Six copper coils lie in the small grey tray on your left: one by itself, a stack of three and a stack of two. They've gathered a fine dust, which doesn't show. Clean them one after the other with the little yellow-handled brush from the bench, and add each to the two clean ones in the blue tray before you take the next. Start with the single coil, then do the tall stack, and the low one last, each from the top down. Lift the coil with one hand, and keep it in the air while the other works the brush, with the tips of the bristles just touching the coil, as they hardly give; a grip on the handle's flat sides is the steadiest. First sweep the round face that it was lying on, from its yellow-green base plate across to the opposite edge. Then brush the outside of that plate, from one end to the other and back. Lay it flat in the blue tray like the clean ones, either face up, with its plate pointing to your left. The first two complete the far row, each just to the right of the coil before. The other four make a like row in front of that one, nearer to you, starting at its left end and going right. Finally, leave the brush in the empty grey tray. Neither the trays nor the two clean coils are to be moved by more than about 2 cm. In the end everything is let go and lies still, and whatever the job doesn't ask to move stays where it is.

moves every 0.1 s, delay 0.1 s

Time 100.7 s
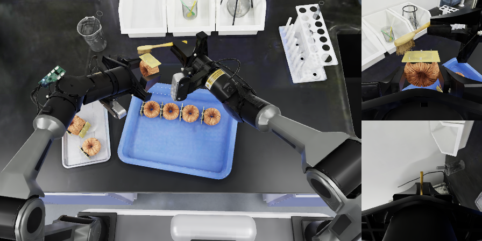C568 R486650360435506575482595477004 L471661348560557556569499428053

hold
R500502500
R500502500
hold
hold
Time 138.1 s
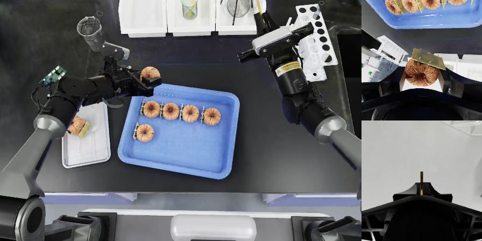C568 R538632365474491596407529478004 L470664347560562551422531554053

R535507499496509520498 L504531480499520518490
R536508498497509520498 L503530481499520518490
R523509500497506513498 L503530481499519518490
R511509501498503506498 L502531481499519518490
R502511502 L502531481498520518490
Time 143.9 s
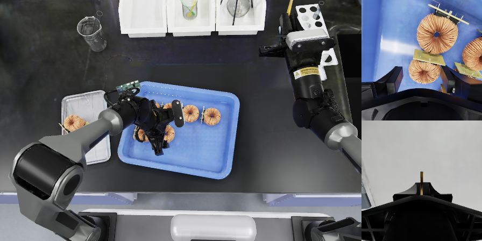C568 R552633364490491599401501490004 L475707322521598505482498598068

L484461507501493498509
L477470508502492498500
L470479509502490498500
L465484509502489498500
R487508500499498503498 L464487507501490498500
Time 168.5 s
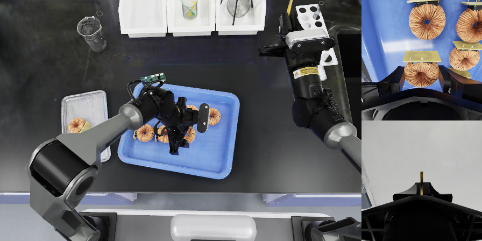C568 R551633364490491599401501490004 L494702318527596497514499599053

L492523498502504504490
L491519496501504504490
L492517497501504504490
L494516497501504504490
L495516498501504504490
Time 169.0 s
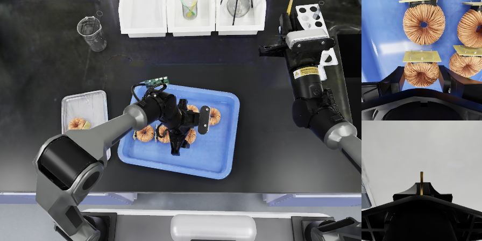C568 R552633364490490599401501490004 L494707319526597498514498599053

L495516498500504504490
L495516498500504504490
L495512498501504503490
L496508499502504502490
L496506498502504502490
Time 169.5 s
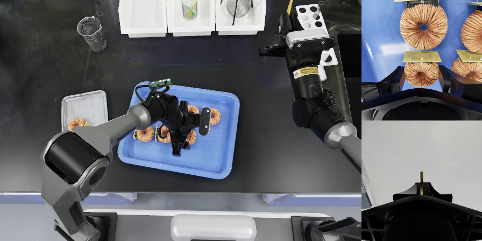C568 R552633364490490599401501490004 L494710319525597497514499599053

L495506497501504503490
L494506496501504503490
L494506496501504503490
L494505497501504503490
L494504497500503503490
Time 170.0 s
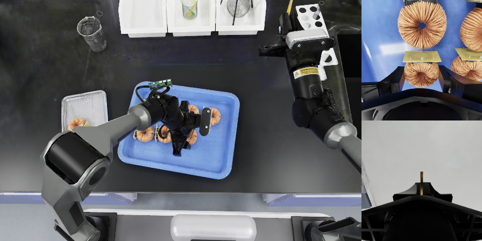C568 R552633364490490599401501490004 L495711319525597498515498599053

L495504498
L495504498
L496503498
L496503498
L497503498
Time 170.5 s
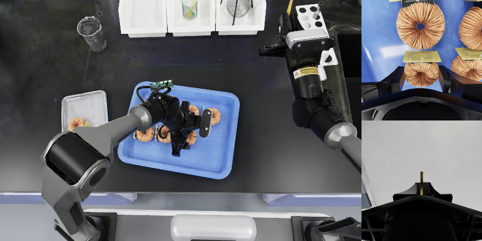C568 R552633364490490599401501490004 L494711319524597498518497598053

L497503498
L498502498
L498502498
L498502498
L498502499
L499502499
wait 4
L499501499500500500514
L499501499500499500510
L499486499500498500507
L503466503501496499500
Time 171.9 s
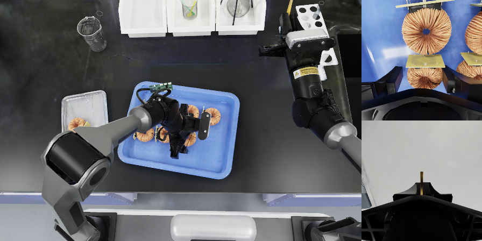C568 R552633364490490599401501490004 L493713318522597497518499598063

L505462504501496498500
L504461505500490497500
L502464506500484497500
L497470507500479498511
L492474509501477498511
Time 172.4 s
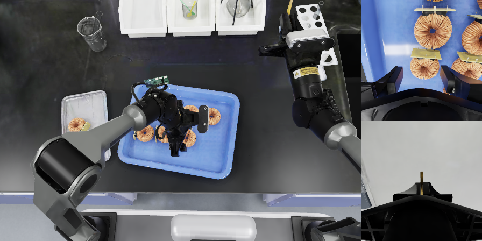C568 R552633364490490599401501490004 L491704317521598497504502600065

L487480510502476497505
L483485509502476498500
L481489508502476498500
L481490510503476498500
L481490512504476497500
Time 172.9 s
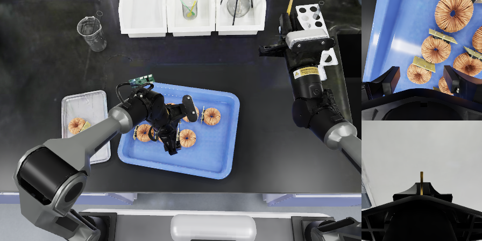C568 R552633364490490599401501490004 L482700319519598502471504596073

L481490513504476497500
L481490513504476498500
L481490513505476498500
L481491513505476498500
L480491513505476498500
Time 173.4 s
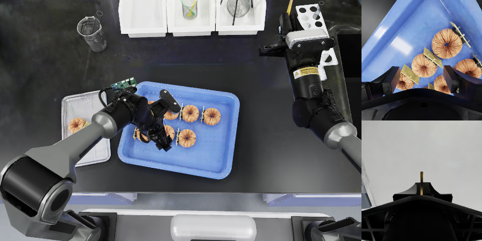C568 R552633364490490599401501490004 L471700320516598508440503580073

L480492514505477499500
L480492514505477499500
L480492514505477499500
L479492514505476499500
L480492514505478499500
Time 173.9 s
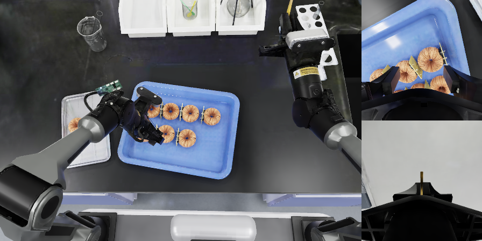C568 R552633364490490599401501490004 L461699322511598514416501555073

L483492513505481499500
L487492513505485499500
L493493512505491499500
L495493512505493499500
L495493512505493500500
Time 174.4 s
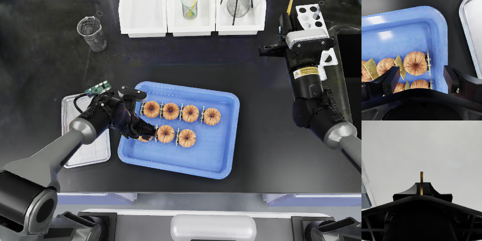C568 R552633364490490599401501490004 L453699323506598516406500533073

L493493512505493500500
L493493512505492500500
L493493511504493499500
L494493511504494499500
L497493511504497500500
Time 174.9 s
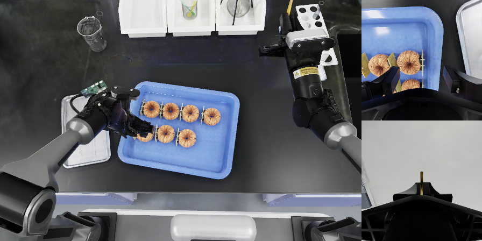C568 R552633364490490599401501490004 L450699324504598517402500522073

L500494510504499500500
L501494509504500500500
L501494509504501500500
L502494509504501500500
L502494509504501500500
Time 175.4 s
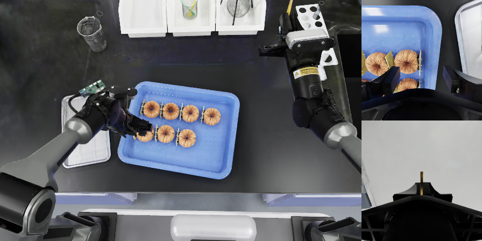C568 R552633364490490599401501490004 L449699324503598518402500519073

L502494508504501500500
L502494508504501499500
L502495507503500499500
L502497505
L501498503
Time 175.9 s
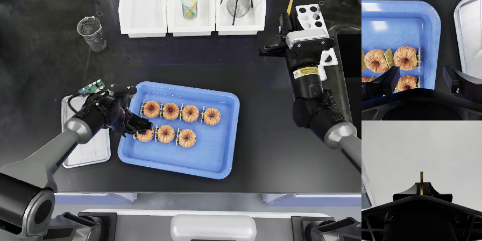C568 R552633364490490599401501490004 L449697325503598520402499519073

L500499501
hold
L492500501500493500500
R500500500 L483500502500485500500
L477500503500478500500
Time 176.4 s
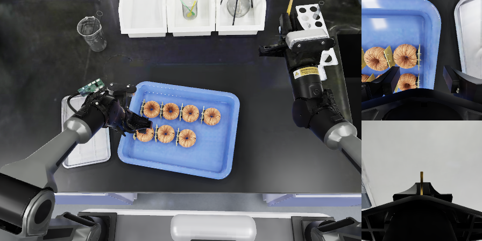C568 R552633364490490599401501490004 L448697326503598521401499516073

L474500503500476500500
L473501501499475501500
L472501500499475501500
L472501500499475501500
L472501499498476501500
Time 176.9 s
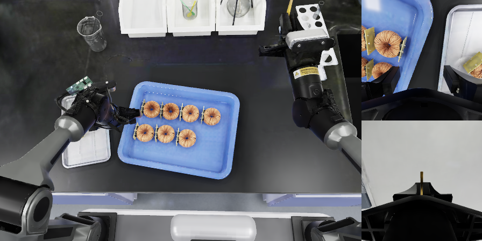C568 R552633364490490599401501490004 L438696328496597523401499483073

L472501498498476501500
L472502498497476501500
R487508499498497502498 L474502498497478501500
R474516498496494505498 L477503497497481501500
R463522497495492507498 L479504496496483501500
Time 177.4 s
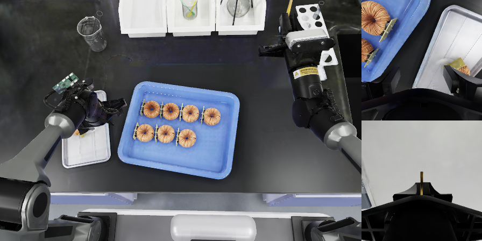C568 R550634364489491599401500489004 L428695330489597522412501452073

R470518497496493506498 L485505495496488501500
R471518495496494507498 L485505495496488502500
R470518494496493508498 L483505496496487502500
R464521492495492509498 L481505496495485502500
R472516494496494506498 L485505495495489501500
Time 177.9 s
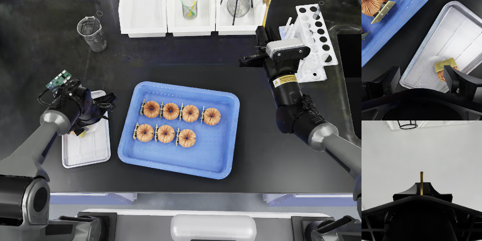C568 R538642363480496598403491480004 L422695331485597520423502436073

R472516492496494506498 L485504494495489501500
R470517490496493507498 L483504494496487501500
R465521487495492508498 L481504494496485501500
R473516490496494506498 L485504494496489502500
R473516488496494505498 L485504494495489502500
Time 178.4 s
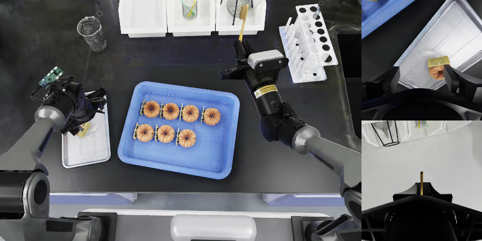C568 R525651359471501596406480471004 L417695331483597517435502424073

R471516486495494506498 L483504494495487502500
R467520483494493507498 L480504494495485501500
R475515487496495506498 L484504493496488501500
R475515485496495505498 L483505493496489501500
R473516483495494506498 L481506494496489501500
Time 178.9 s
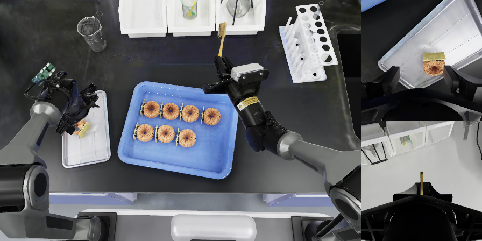C568 R514659354463505593411472466004 L412695332481597514448502414073

R469519480494493506498 L478507495496488501500
R476515484495495505498 L483506494496491502500
R477515482495495504498 L484510494496493501500
R475516479495494505498 L483513494496494501500
R472519476494493506498 L480515495497493501500
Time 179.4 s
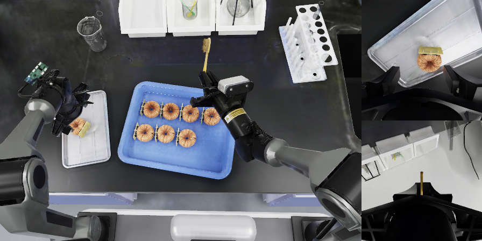C568 R504666347456510589415463462004 L406697331479597511460502408073

R478514481496495505498 L485512496497495501500
R479514479495495504498 L491516496498497501500
R478514477495495504498 L495521495497499501500
R477516475494495505498 L497524494497500501500
R481514479495495504498 L497522491496500501500
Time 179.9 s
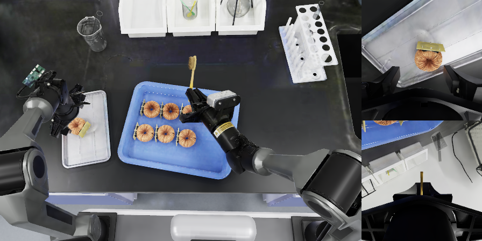C568 R495674339448514585421455459004 L402702333479597511465503407073

R481506487498497503498 L497519491496500501500
R481500494 L497516491496499501500
R480496498 L497515491496499501500
R481492499 L498514491496500501500
R484492499 L498515491496500500500
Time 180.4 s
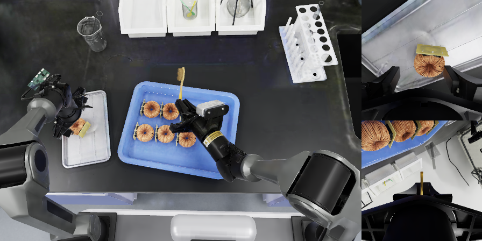C568 R488678334445516582423451458004 L402706333478597511465503406073

R486493499 L499517491496500500500
R487494498 L499518490495500500500
R487495498 L499519490495500500500
R487495498 L500520490495500499500
R488494498 L500520490495500499500
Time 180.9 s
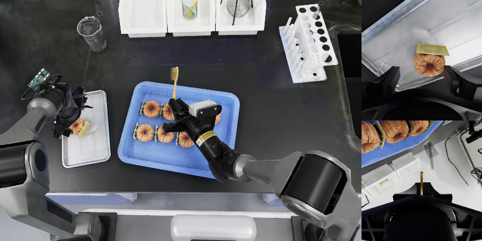C568 R483678335446515583423451458004 L401706333477597511465503406073

R491494497 L500520490495500499500
R494494497 L500520490495500499500
R495494497 L500520490495500499500
R495494497 L500520490495500499500
R495494497 L500520490496500499500
R496494498 L500520490495500500500
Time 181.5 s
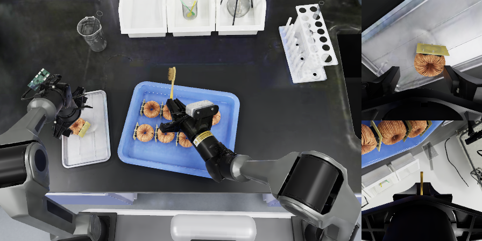C568 R481678335446515583423452458004 L401706333477597511465503406073

R497494499 L500520490495500499500
R499495499 L500520490495500499500
R499495500 L500520490495500499500
R500496500 L500520490495500499500
R500498500 L501520490495500499500
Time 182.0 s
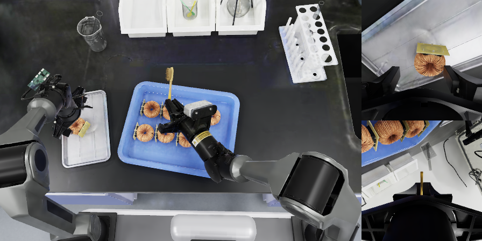C568 R480677334445515582423452457004 L401706333477597512465503406073

L500520490495500499500
L500520490495500499500
L500500500500500500500
hold
L500503499
L500504498
L500504497
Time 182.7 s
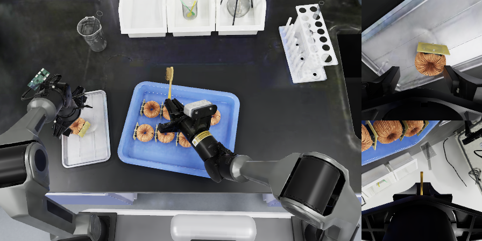C568 R480677334445515582423452457004 L401706334477597512465503406073

L500499493497499500505
L499495489496499500505
L499499486494498499500
L498503485493498499500
L498507488494498499500
L498510490496499500500
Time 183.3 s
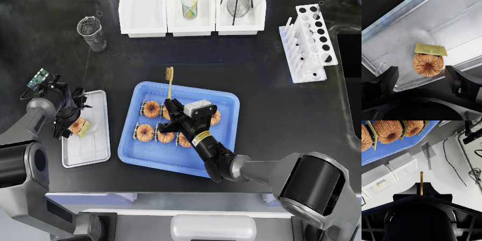C568 R480677334445515582423452457004 L401706333478597510466502406078

L499512492496499500500
L499511492496500500500
L499511491496500500500
L499512491496500500500
L499513490496499500500
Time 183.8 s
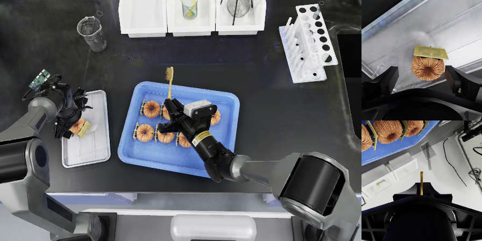C568 R480677334445515582423452457004 L401708333478597509466501406078

L498513490496499501500
L498511490497499501500
L498508490497500501500
L498505490497500501500
L499504490496500501500
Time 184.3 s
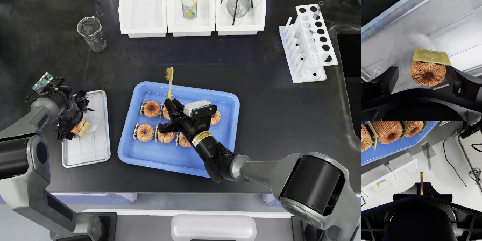C568 R480677334445515582423452457004 L401711333478597509467502406078

L499504490496500501500
L499504490496500500500
L499503491496500500500
L499502494
L499501495
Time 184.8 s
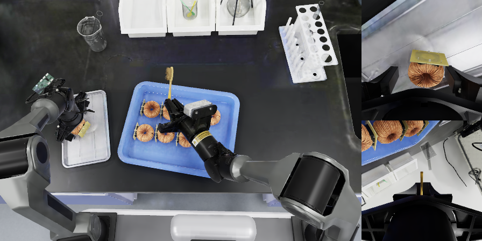C568 R480677334445515582423452457004 L401712332478597508467501406078

L499501496
L499501497
hold
hold
hold
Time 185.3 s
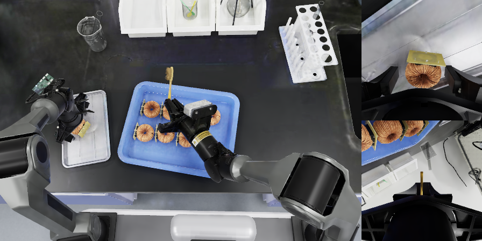C568 R480677334445515582423452457004 L400712331478597507467499406078

hold
hold
L501498501501500500492
L501496502502500500492
L501496502502500500460
L501496502502500500460
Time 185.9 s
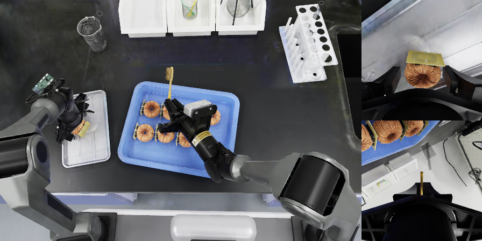C568 R480677334445515582423452457004 L400712330478597506466498406063

L501496502502500500460
L501496503502500500460
L501496503502500500460
L501496503502500500460
L505479503503500499490
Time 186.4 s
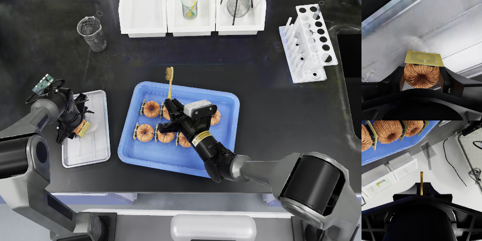C568 R480677334445515582423452457004 L400712330478597506466498406052

L509462503505501497490
L523454505508503491490
L536452510512506487490
L546457515514507484490
L552462518515507483490
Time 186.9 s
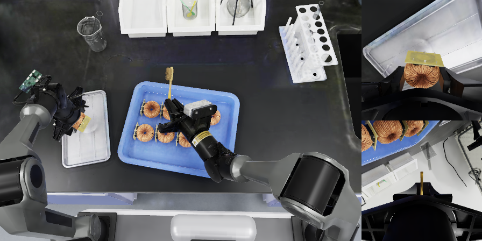C568 R480677334445515582423452457004 L406700330485598514466508406052

L553465520516507482490
L554465522517507482490
L554465523517507482490
L554464524518507481490
L553463526519506481490
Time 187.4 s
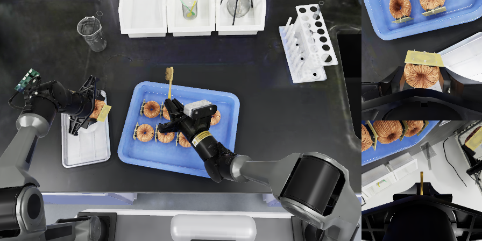C568 R480677334445515582423452457004 L428687334512594531461534414052

L553461527519505481490
L553461527519505480490
L553460527519504480490
L553457528520504479490
L553456527520503479490
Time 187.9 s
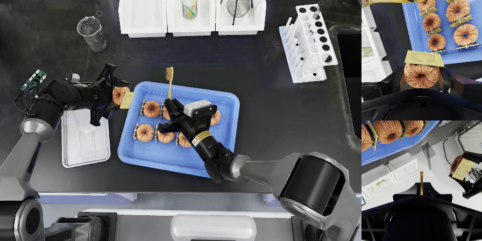C568 R480677334445515582423452457004 L449676340538581545463558427052

L552456526519503479490
L552455525518502478490
L535466521513500484490
L518477517508497489490
L506486514504496493490
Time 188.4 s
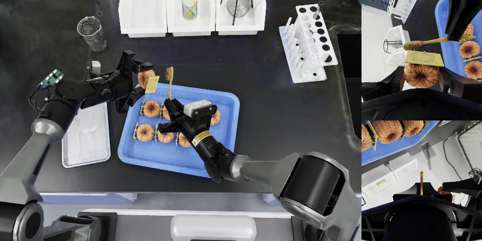C568 R480677334445515582423452457004 L468664346557561555472577443052

L503489513503496495490
L504490511502497495490
L504490511502497495490
L503490510502497495490
L503491507502498496490
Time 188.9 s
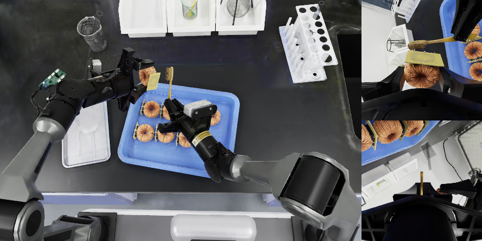C568 R480677334445515582423452457004 L469663348558558557475579444052

L502493504
L501496501
hold
hold
hold
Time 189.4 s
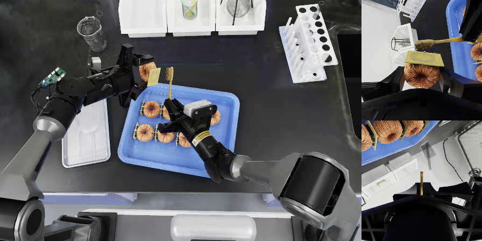C568 R480677334445515582423452457004 L469661350558556559479581445052

R492496496501500498498
R483491493502500496498
R482491492501500497498
R485492492
R491496495
R495497499
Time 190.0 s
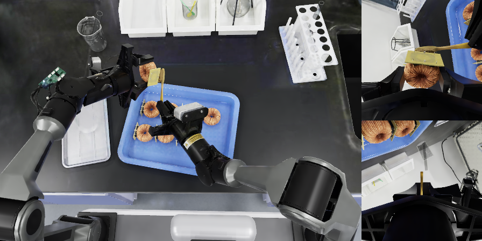C568 R475674332446515583422454457004 L469661350558556559478581445052

R494498503
R492500505
R489501509
R487502513
R486503515501498498498
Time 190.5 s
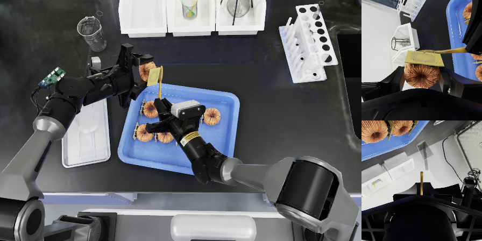C568 R473674334447515583422453458004 L469661350558556559479581445052

R486505516501498497498
R486505516501498497498
R486504516501498497498
R488503514501498498498
R490502513501498498498
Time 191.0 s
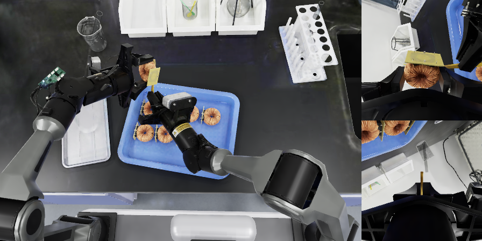C568 R468676340447515583422453459004 L469661350558556559479581445052

R492501510501498498498
R493500507501498498498
R500503508
R506505510
R518499516506497493498
